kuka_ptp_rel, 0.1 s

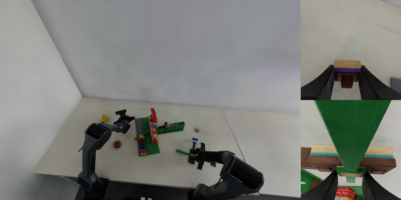R joints -33 93 -28 51 47 28, 229 -294 65, 28 51 -81, -95 28 -15, 30. L joints -21 119 -59 -78 -33 38, 465 239 73, 69 31 -65, 43 -90 3, 31. Camera -93 -7 906, 69 4 -72, 10 -99 3

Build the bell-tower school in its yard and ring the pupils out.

R: PTP_REL {A1 0.17, A2 -0.30, A3 -0.63, A4 -1.02, A5 -0.81, A6 -0.73}
R: GRIP(0.0)
L: PTP_REL {A1 0.47, A2 -0.93, A3 -0.53, A4 -0.02, A5 2.79, A6 2.11}
L: GRIP(0.0)
